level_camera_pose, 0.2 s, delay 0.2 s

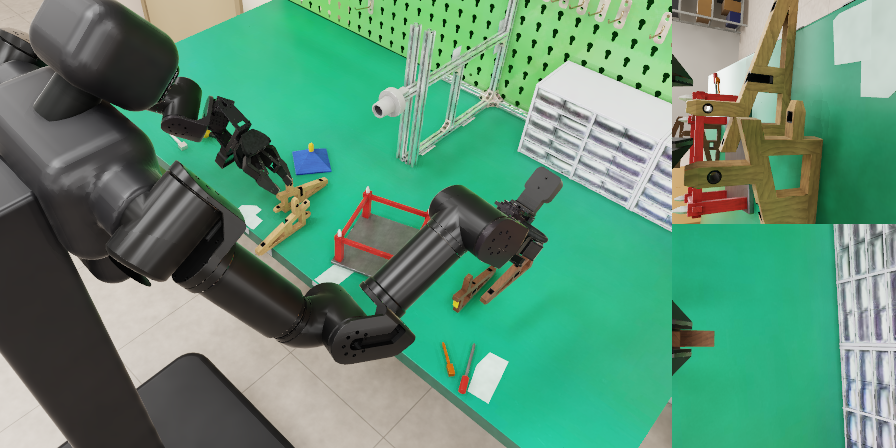R 391 873 781, 54 69 48, 65 2 -76, 14. L -123 946 1035, 65 51 -56, 64 4 77, 37. Camera 1057, 1 72 69, 100 -1 0
R598718445554569548565502424014 L469736509565551444564504577037

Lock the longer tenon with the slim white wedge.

R574711460539565566586500449000 L458737519577555467527519594040
